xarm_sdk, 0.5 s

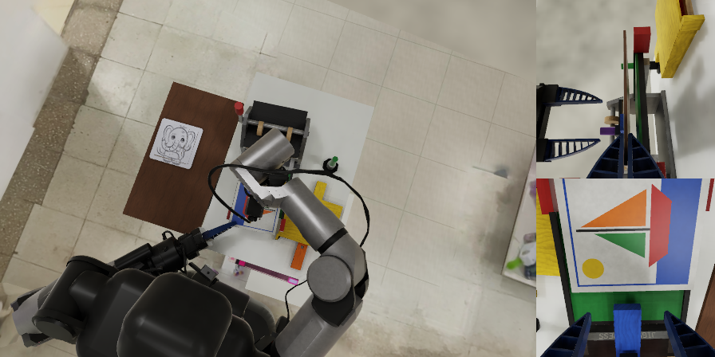R 401 -25 140, 1 0 -100, -20 98 0, 60. L 266 12 82, 78 -62 0, 0 0 -100, 3. Camera 228 -119 1245, 16 8 -98, 41 -91 0
right.set_servo_cartesian([401.5, -24.6, 139.8, -179.9, 0.3, -168.6])
right.set_gripper_position(497)
left.set_servo_cartesian([265.7, 11.7, 81.9, -89.9, 0.1, -128.6])
left.set_gripper_position(23)

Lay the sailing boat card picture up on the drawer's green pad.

right.set_servo_cartesian([401.5, -24.7, 139.7, -179.9, 0.4, -168.6])
right.set_gripper_position(499)
left.set_servo_cartesian([269.5, 8.5, 80.1, -89.8, 0.2, -128.7])
left.set_gripper_position(2)
